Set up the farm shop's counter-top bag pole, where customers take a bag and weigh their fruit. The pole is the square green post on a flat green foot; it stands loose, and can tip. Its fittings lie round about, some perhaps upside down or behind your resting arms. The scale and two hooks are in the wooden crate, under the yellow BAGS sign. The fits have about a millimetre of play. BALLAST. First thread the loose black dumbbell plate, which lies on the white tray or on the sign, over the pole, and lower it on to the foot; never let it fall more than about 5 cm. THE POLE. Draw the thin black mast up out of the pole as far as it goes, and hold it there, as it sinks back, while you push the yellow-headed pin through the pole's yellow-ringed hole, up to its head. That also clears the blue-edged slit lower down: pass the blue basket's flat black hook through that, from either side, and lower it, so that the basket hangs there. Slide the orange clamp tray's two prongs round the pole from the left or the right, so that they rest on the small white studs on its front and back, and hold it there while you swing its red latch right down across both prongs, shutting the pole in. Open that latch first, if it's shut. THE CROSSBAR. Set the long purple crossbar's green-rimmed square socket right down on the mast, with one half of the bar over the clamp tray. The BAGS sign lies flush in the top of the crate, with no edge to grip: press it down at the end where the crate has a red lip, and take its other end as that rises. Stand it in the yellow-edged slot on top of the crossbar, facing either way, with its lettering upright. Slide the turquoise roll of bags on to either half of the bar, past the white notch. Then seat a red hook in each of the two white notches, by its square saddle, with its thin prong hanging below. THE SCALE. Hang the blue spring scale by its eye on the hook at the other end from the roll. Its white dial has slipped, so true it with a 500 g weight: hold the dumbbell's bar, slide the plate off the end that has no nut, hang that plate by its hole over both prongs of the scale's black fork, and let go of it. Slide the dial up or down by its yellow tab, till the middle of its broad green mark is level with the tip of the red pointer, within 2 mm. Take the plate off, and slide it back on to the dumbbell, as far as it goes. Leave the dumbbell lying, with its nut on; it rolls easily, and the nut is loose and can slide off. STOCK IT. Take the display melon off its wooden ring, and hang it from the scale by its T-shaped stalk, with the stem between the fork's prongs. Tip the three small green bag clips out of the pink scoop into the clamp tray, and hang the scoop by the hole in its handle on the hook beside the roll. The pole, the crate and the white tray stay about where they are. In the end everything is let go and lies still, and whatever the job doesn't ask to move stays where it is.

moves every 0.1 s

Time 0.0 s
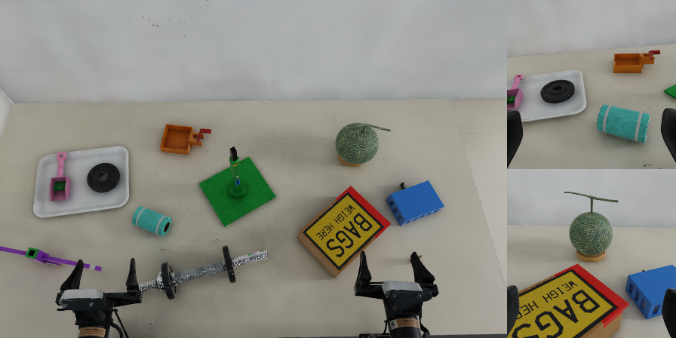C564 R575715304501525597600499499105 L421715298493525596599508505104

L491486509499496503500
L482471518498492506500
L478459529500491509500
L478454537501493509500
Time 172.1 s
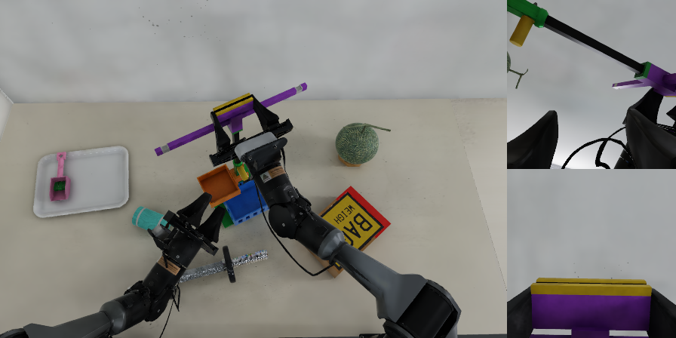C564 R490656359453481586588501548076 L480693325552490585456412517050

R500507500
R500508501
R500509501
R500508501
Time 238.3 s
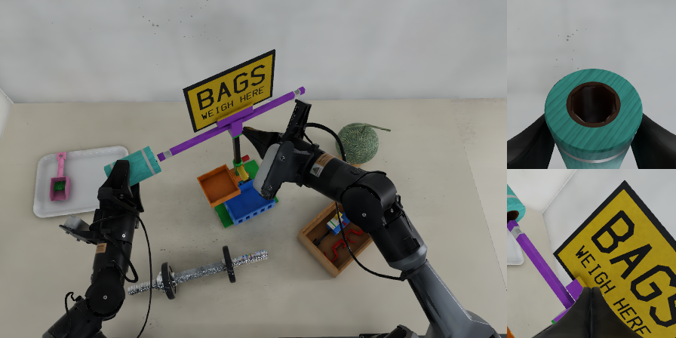C564 R498643338425526561533435568000 L441666331501499600499400499053

L507503505
L508503506
L508503506
L509503505
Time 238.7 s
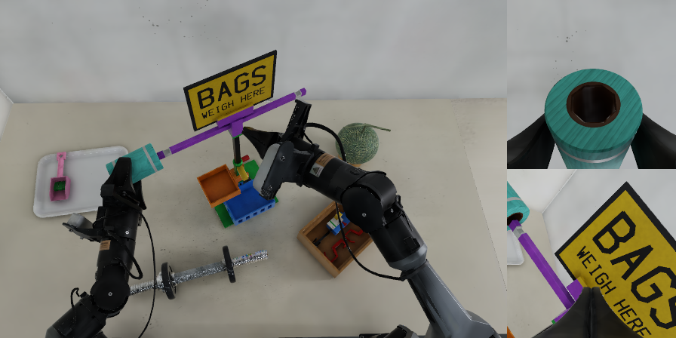C564 R498643338425526561533435568000 L442666332499499600498400499053

L509504504
L510505503
L510505503499503501490
L510505503499503501490
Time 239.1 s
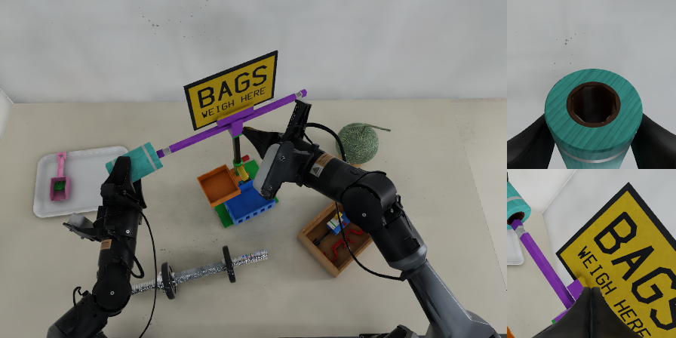C564 R498643338425526561533435568000 L441666332497499600498400499053

L510505502499503501490
L510505502499503501490
L509504502499503501490
L500500500500500500490
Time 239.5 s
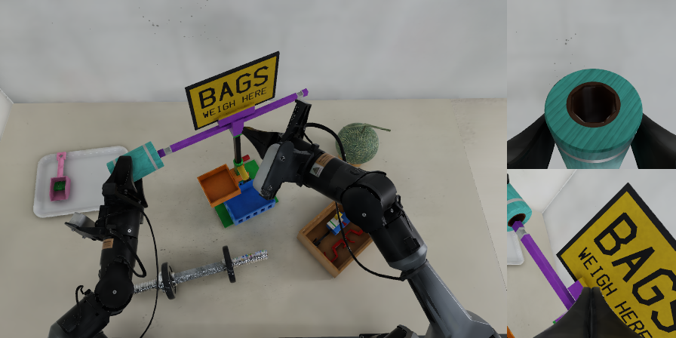C564 R498643338425526561533435568000 L442666333497499600498400498053

L500500500
hold
hold
hold
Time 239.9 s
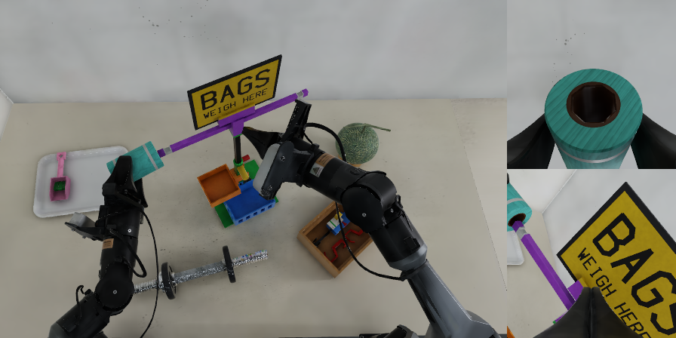C564 R498643338425526561533435568000 L442666333497498600498400498053

hold
L498502498499501500490
L496504497
L495505496
L495508495498502501490
L495510493497504502490
